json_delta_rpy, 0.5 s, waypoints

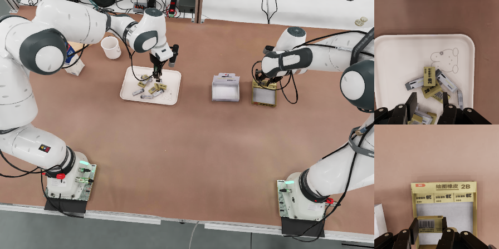R 508 -363 76, 0 0 -100, -8 -100 0, 39. L 481 179 97, -16 3 -99, -98 5 17, 42. Camera -210 -8 1085, 41 2 -91, 9 -100 2

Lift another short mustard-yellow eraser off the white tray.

{"right": {"position": {"x": -0.7, "y": 0.5, "z": -34.4}, "rotation": {"roll": 0.0, "pitch": 0.9, "yaw": 0.5}, "grip": 0.00}, "left": {"position": {"x": -2.5, "y": -19.2, "z": -45.0}, "rotation": {"roll": 1.6, "pitch": -1.0, "yaw": -0.5}, "grip": 0.47}}
